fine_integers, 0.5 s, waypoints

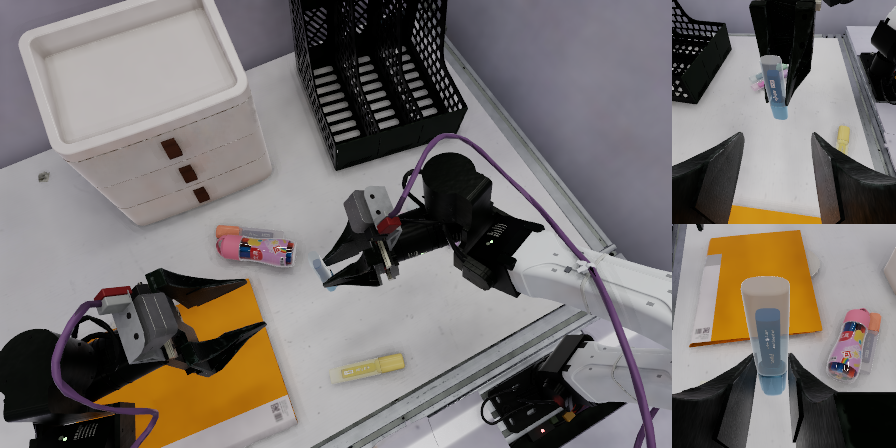R 283 -56 177, 18 97 -16, 98 -19 -5, 24. L 279 54 235, 1 -100 -1, -100 -1 2, 54. Camera 134 10 761, 33 -17 -93, -47 -88 0
28255,-5559,17675,-14941,-11735,-12203,2402,27860,5378,23549,12307,-11961,11991,5438

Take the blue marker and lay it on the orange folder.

27980,-1813,19880,-12740,-12016,-12148,0,27848,5381,23510,12295,-11924,11949,5436
